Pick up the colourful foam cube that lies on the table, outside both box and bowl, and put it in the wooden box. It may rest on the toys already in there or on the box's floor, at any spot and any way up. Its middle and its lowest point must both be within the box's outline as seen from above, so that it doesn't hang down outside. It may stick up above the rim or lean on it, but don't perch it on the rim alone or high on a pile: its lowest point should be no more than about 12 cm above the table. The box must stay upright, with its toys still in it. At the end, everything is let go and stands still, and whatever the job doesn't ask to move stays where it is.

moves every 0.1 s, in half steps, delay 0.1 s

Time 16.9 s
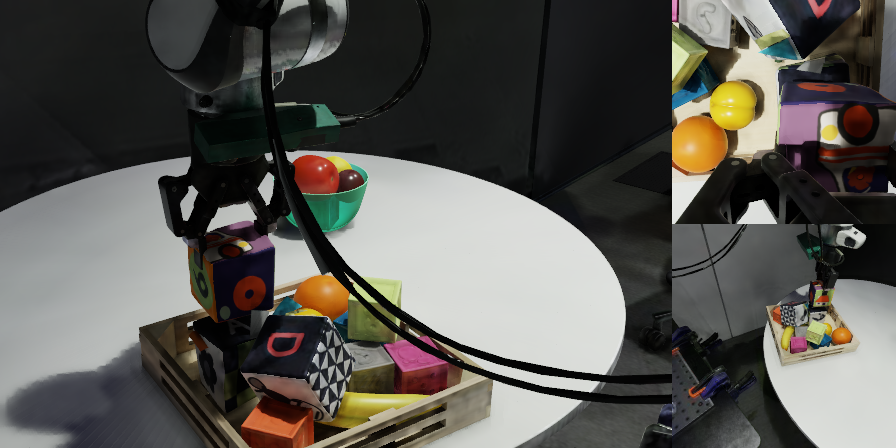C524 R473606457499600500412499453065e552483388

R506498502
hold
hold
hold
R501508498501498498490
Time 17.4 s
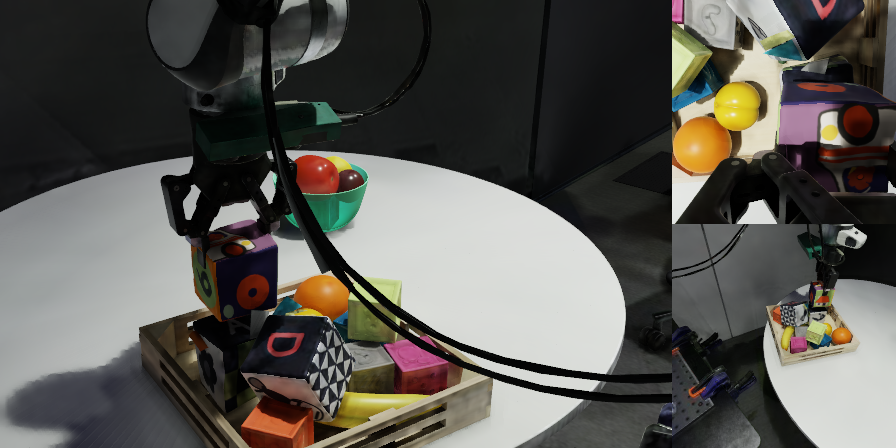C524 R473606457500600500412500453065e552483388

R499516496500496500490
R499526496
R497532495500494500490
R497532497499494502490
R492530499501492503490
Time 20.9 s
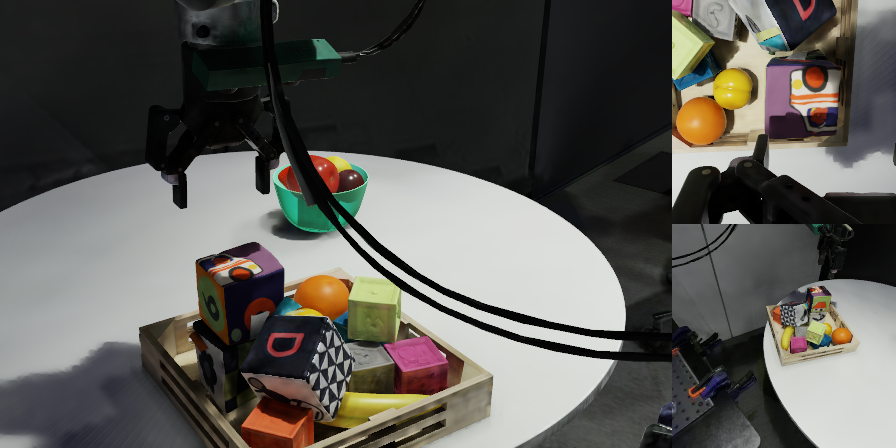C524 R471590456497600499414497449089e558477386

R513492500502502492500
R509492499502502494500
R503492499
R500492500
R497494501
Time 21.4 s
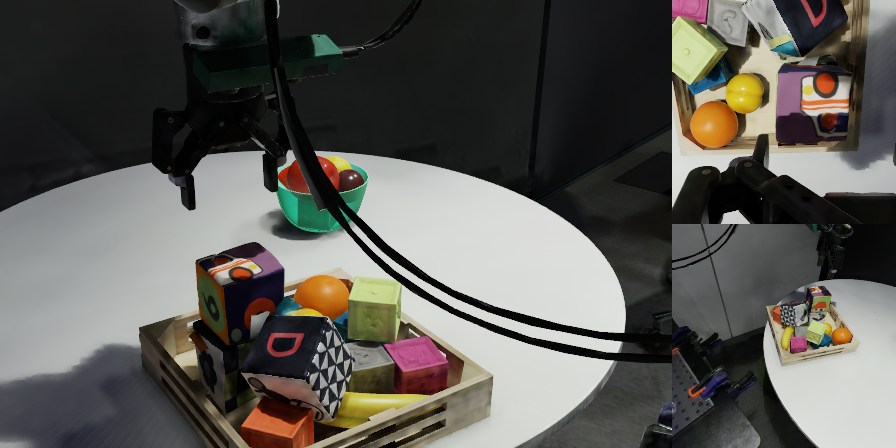C524 R473589456500600501414501449089e558477385

hold
hold
hold
hold
hold
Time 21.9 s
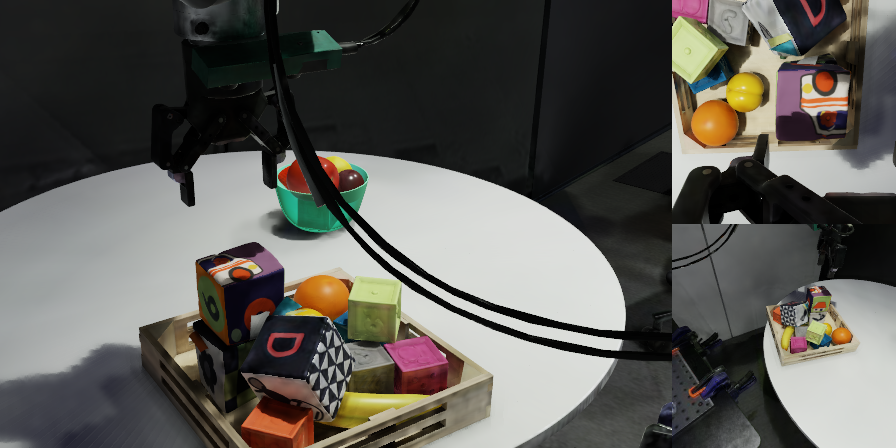C524 R473589456500600501414501450088e558477385

hold
hold
hold
hold
hold
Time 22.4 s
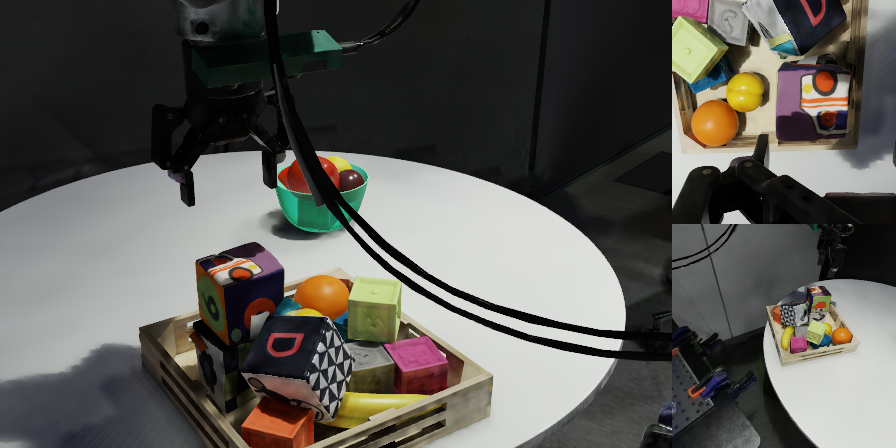C524 R473589456500600501414501450088e558477385

hold
hold
hold
hold
hold
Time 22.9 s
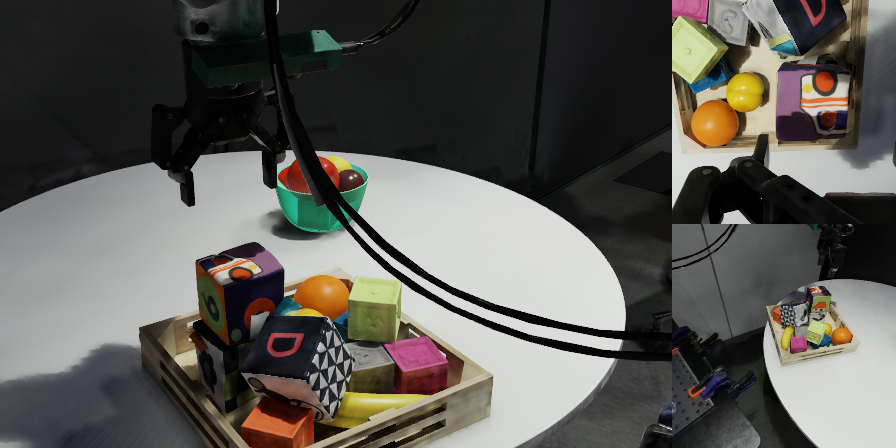C524 R473589456500600501414501450088e558477385

done
